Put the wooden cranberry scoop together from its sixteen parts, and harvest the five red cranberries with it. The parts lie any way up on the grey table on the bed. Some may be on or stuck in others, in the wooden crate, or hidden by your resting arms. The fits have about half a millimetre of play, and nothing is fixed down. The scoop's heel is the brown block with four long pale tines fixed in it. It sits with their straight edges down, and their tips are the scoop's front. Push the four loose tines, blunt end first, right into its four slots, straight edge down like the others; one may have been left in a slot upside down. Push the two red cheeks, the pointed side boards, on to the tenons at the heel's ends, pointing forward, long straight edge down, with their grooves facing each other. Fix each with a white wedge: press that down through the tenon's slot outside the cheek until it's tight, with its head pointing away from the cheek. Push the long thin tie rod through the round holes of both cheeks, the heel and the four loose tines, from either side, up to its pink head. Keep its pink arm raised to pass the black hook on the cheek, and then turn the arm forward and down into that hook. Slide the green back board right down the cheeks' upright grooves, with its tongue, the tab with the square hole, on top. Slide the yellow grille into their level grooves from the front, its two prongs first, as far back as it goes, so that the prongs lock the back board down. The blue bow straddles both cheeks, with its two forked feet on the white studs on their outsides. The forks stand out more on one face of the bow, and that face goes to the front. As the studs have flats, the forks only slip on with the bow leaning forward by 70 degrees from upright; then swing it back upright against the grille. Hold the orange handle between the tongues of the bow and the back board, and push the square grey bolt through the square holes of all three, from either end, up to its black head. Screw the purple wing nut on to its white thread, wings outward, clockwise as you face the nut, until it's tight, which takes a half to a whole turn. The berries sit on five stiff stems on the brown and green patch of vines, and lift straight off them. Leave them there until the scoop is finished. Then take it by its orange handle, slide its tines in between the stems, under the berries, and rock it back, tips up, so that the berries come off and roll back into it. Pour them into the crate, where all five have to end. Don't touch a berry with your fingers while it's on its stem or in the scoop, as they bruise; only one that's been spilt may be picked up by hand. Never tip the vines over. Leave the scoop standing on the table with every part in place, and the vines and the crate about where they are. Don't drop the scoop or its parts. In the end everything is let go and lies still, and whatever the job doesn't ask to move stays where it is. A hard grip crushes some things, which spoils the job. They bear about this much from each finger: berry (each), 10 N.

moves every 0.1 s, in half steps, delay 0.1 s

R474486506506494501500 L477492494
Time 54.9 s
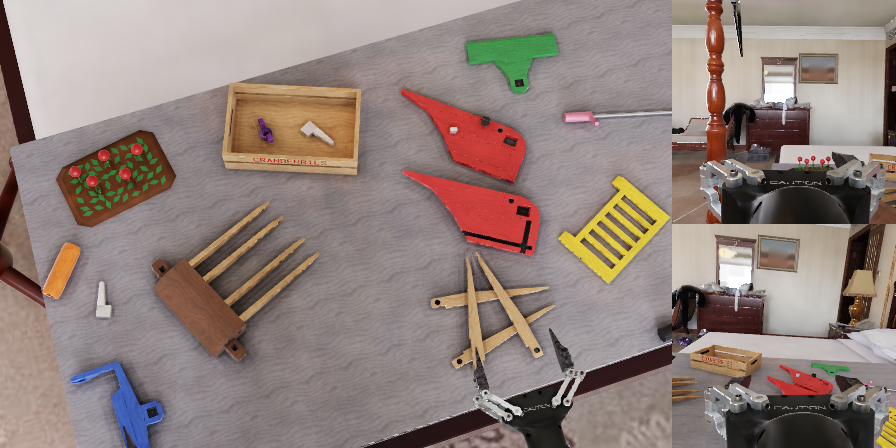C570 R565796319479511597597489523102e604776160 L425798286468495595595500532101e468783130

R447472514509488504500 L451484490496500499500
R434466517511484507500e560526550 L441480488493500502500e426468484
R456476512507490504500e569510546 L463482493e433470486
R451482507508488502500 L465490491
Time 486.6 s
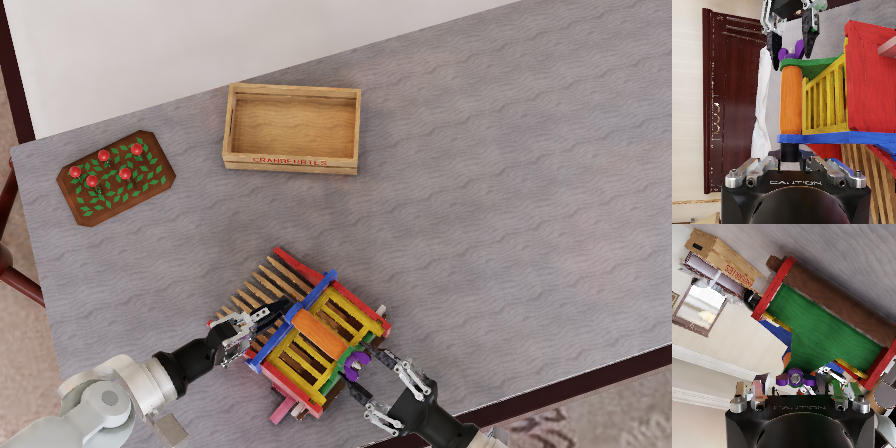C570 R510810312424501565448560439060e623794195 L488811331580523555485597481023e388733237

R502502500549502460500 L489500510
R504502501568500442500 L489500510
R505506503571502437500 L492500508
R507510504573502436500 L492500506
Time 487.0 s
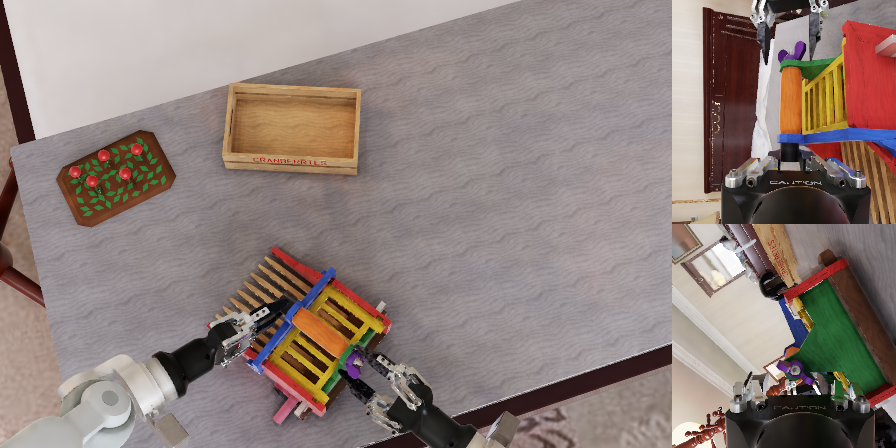C570 R509809312423498564478595476061e621795193 L488811332580523556485597482023e388733237

R509514506573504436500e507496504 L495502505
R504508501573502438500e509496506
R500500500572500439500
R499500498573498438500
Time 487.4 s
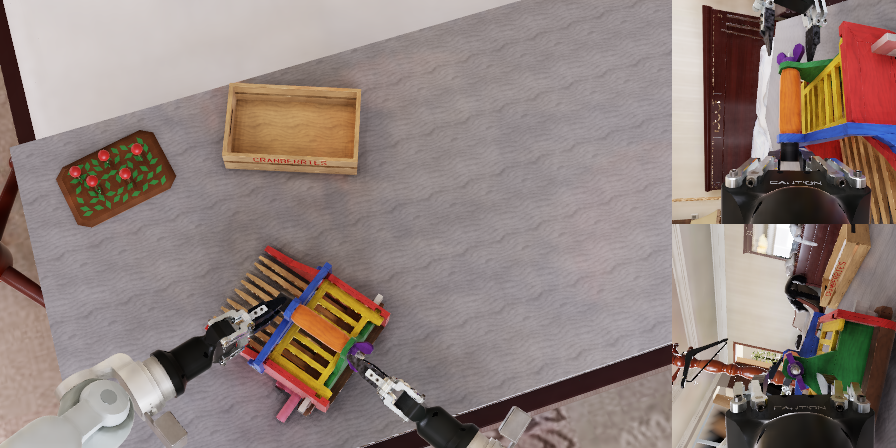C570 R510811313424499565526591532061e624794195 L487811332579523556485597482023e388733237

R499498498575498438500
R499498496575500438500
R499502498573500438500e514492512
R497500497572498439500
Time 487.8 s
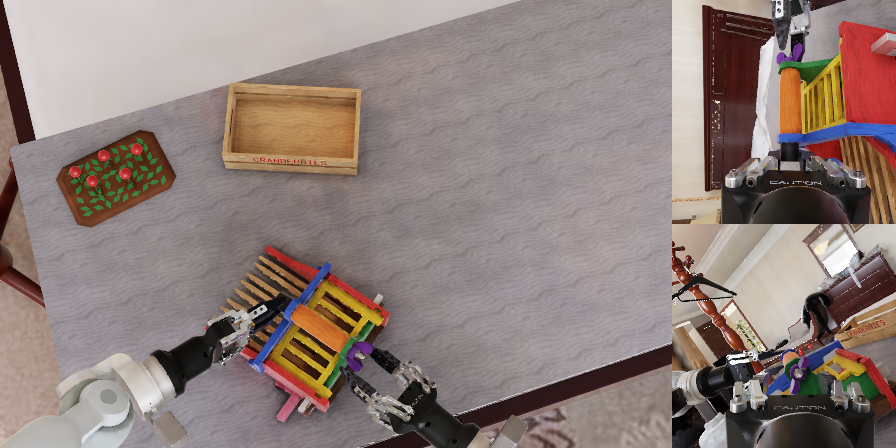C570 R511811314423499564559539571061e628792199 L487811332579523556485597482023e388733237

R500498498574500440500
R499500498575500438500
R499502498573500438500
R500500498572500439500
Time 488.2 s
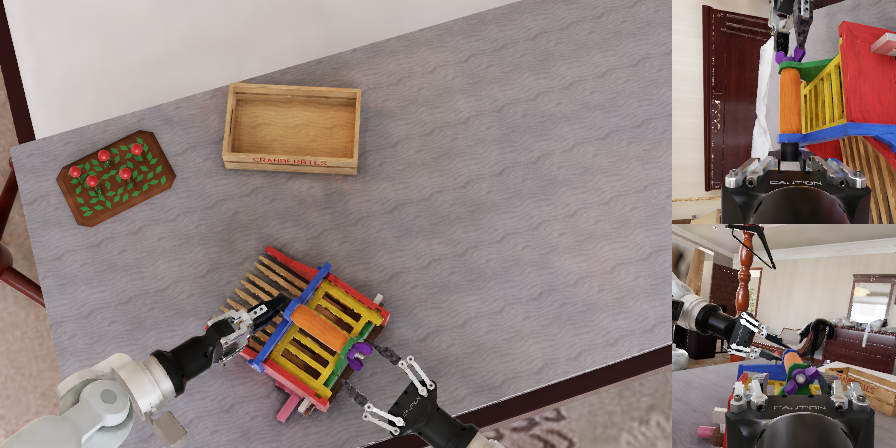C570 R511811314423499563560465572061e630791201 L487811332579523556485597482023e388733237

R499500498541500467500
R499502498508498494500
hold
hold
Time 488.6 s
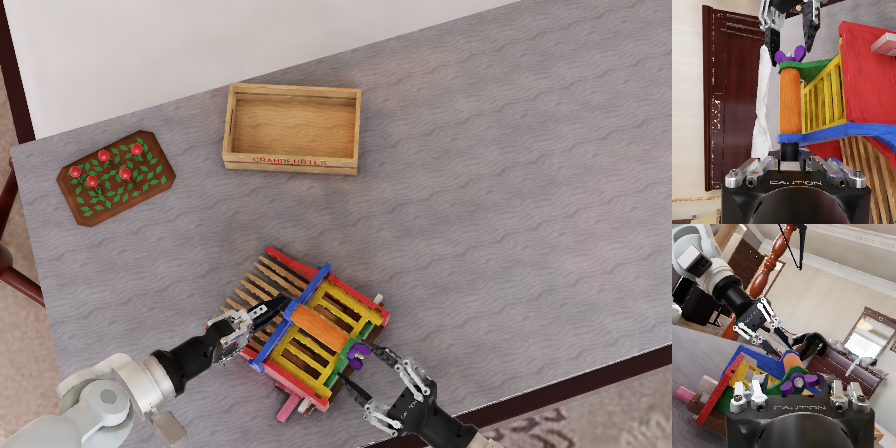C570 R511810314422499563553445565061e631790202 L487811332579523557485597482023e388733237

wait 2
R500502498513500489500
R500502498526500479500
R500502500543500465500
R502502500559500451500
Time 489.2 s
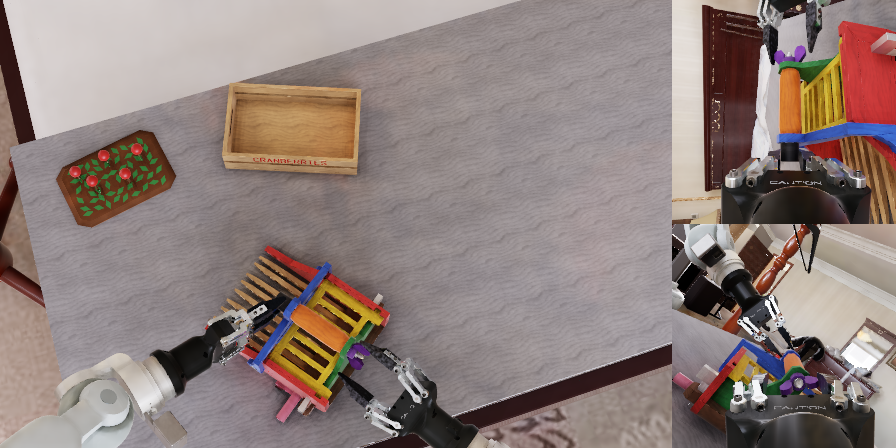C570 R511810314422499562542425551061e632790203 L487811332579523557485597482023e388733237

R502500500534502471460
R500498500505500495460
R499498498500500500460
R498496500502500500468
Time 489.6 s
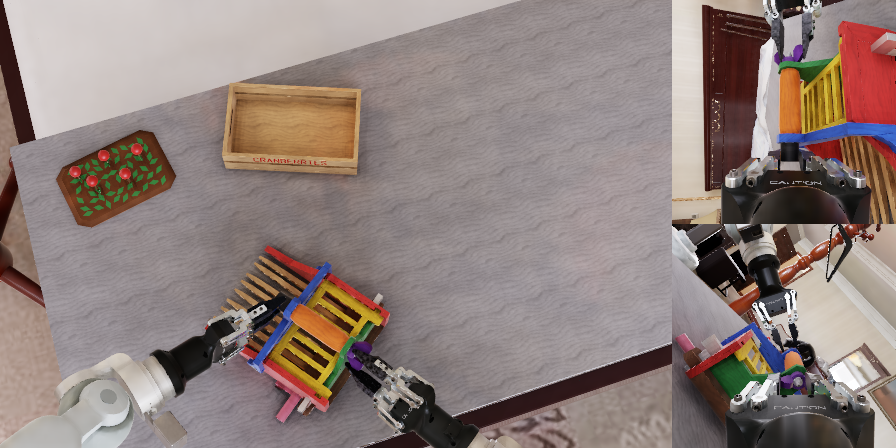C570 R511811314422500562531414539031e632790204 L487811332579523557485597482023e388733237

R498496500502500500470
R498496500500500500470
R498496500500500500470
hold
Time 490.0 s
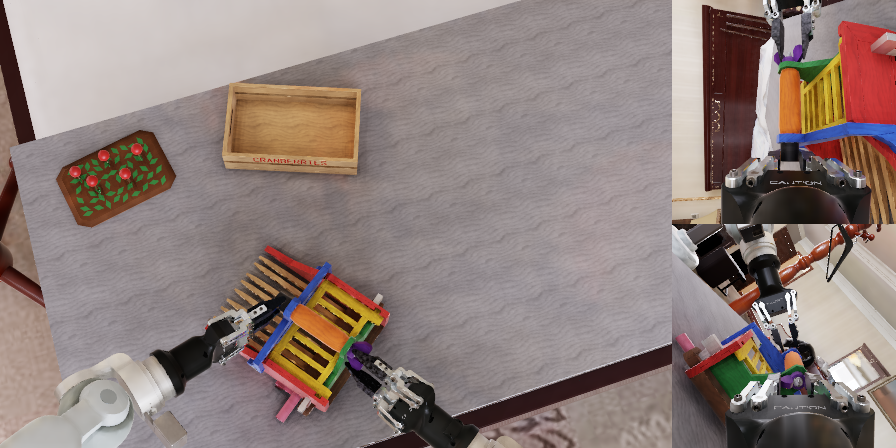C570 R511811314422500563531413539031e632790204 L487811332579523557485597482023e388733237

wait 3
R500496498489500512490
R502494499476498523490
R502496499453498540490
R502498500435500554490
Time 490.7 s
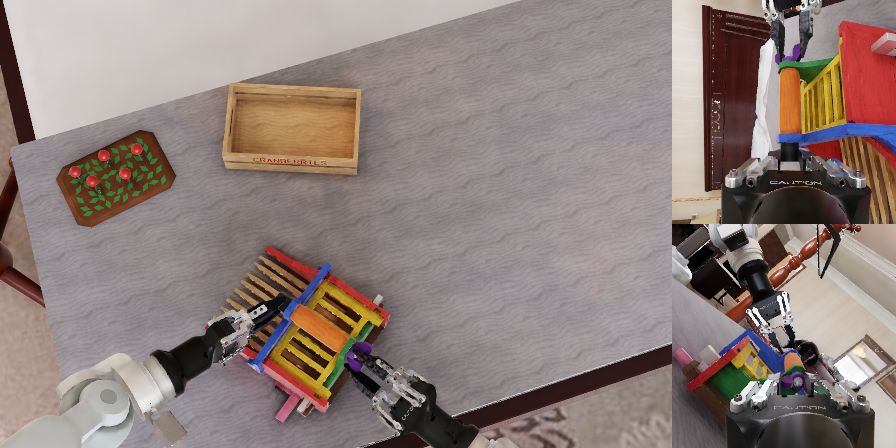C570 R511810313421499562545431556031e632790203 L487811332579523556485597482023e388733237

R503500503430500559490
R503504503428500559490
R504510501429500557490
R501516496429498557479
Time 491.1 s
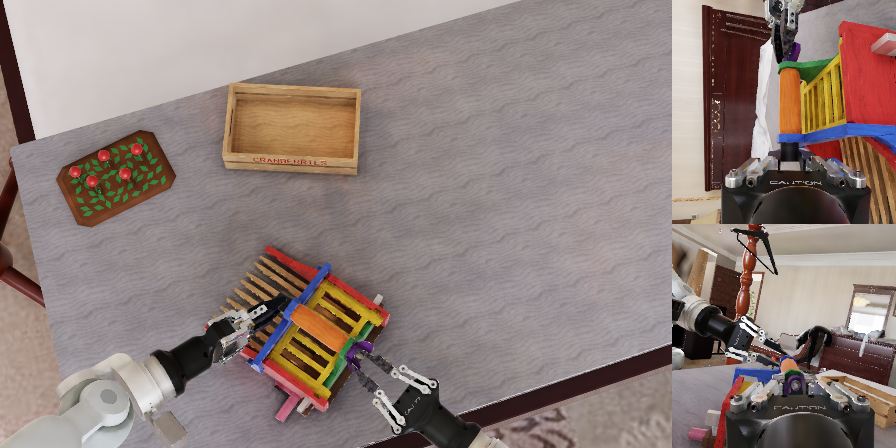C570 R512807315424495564565494576003e631790202 L487811332579523556485597482023e388733237

R496524491458496529500
R501522496489500502500
R502518499e494502490
R502518499
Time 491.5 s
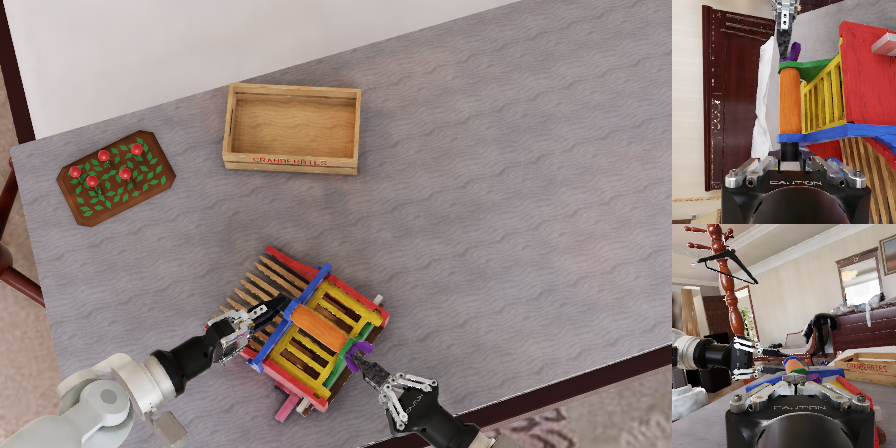C570 R511809313423495564562516576000e630791201 L487811332579523556485597482023e388733237

R504516501
R504516501
R504514501
R504512501
R504512501
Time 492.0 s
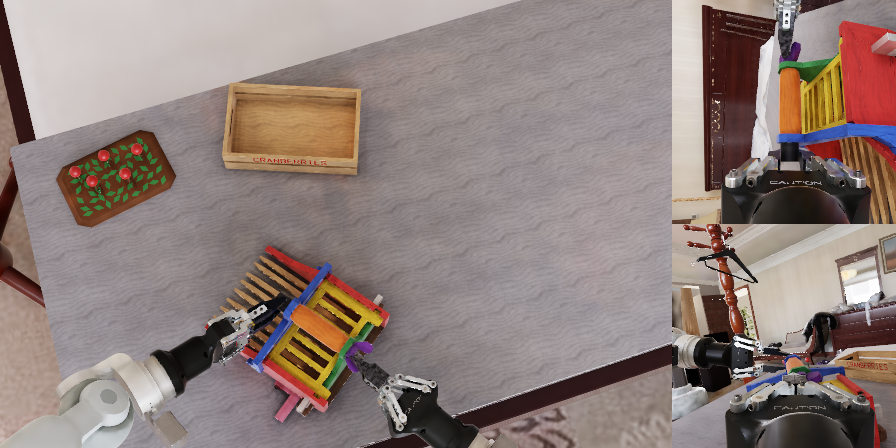C570 R511809313423496564562517576000e629791200 L487811332579523556485597482023e388733237

R504510501
R504508501
R504508501
R503508503
R503508503
R504508501
R504508501
R503508503
R503508503
R504508501
R512508495
R519508490
R520508486
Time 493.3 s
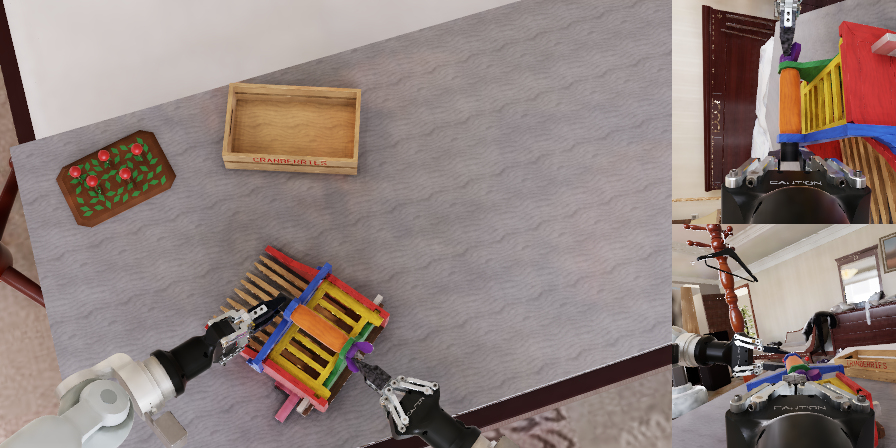C570 R513810313424496564563516576000e630790199 L487811332579523556485597482023e388733237

R515504481
R508496485
R504488493509496496540
R505486495516496492540
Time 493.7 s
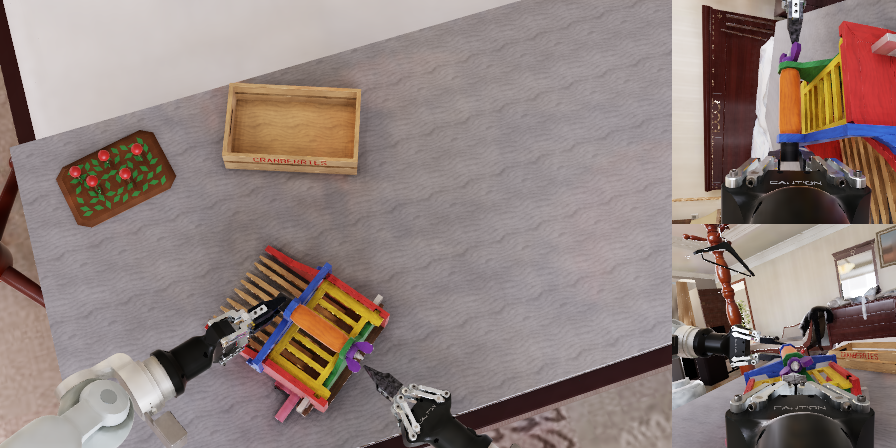C570 R516812310423498564563514576008e632786197 L487811332579523556485597482023e388733237

R504488499522496487540
R502492500524496485534
R501490502524496485521
R501490504525494483511
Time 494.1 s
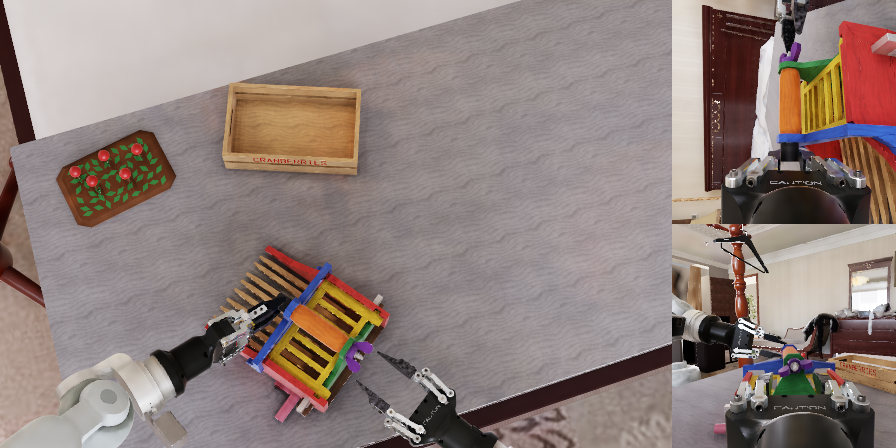C570 R517813311421498562562494579059e634785199 L487811332579523556485597482023e388733237

R499488504525494483500
R499488504527496484500
R500488502526496486500
R499490504524494485500
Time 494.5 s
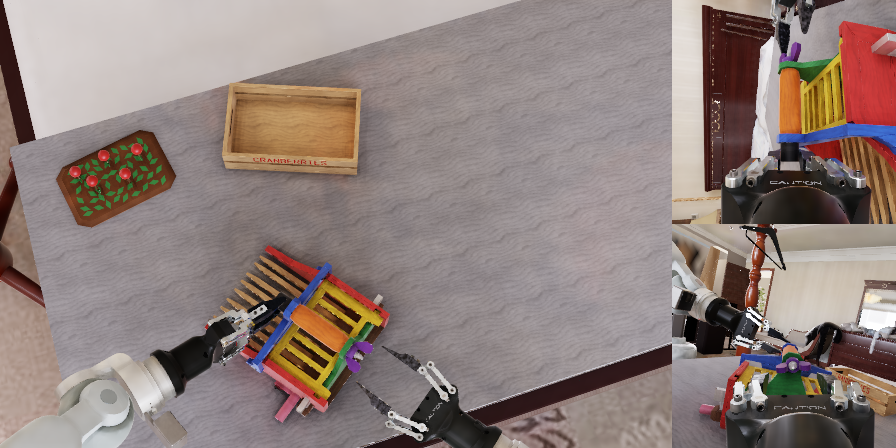C570 R518812311419498559557472577061e635785200 L487811332579523556485597482023e388733237

R498490501515496491500
R498486500
R495488497
R495488497
